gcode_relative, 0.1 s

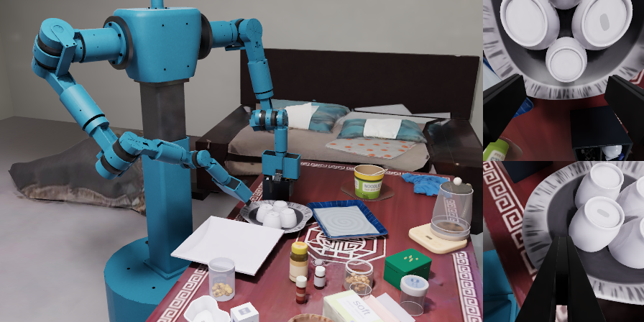R 272 179 86, 5 66 -75, 100 -8 0, 0. L 342 294 122, -5 10 -99, -92 -40 0, 72. Base. Camera 1494 -1006 875, -68 64 -34, 69 73 0

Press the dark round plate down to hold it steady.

T1 G91 G1 X-0.2 Y0.7 Z-1.2
T2 G91 G1 X-0.5 Y-0.2 Z-2.3
